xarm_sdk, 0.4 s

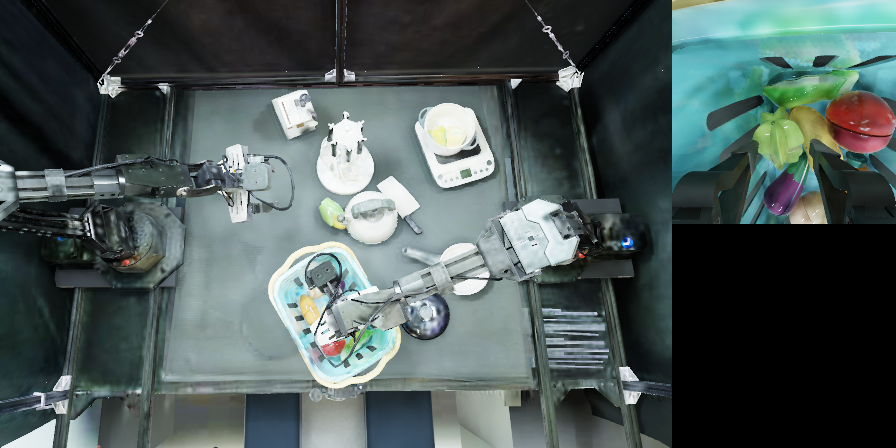R -172 -14 58, 6 -9 -99, -49 87 -11, 44. L 104 152 121, 19 -67 -72, 98 7 20, 64. Camera -215 27 1004, 26 -1 -97, -2 -100 1
right.set_servo_cartesian([-172.4, -13.9, 58.0, -173.6, 0.5, -150.6])
right.set_gripper_position(582)
left.set_servo_cartesian([104.4, 152.1, 120.8, 164.5, 42.0, 83.3])
left.set_gripper_position(850)

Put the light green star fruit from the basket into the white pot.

right.set_servo_cartesian([-172.8, -21.0, 52.9, -173.2, 0.1, -150.1])
right.set_gripper_position(0)
left.set_servo_cartesian([104.5, 151.9, 121.1, 164.4, 42.0, 83.2])
